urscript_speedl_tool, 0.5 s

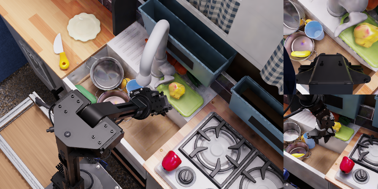R 22 840 333, -1 94 34, 100 4 -7, 23. Camera 844, 0 92 40, 100 0 0

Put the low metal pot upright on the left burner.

speedl(in_tool([0.004, -0.070, 0.061, 0.06, 0.18, 0.03]), a=5)
rq_move(148)
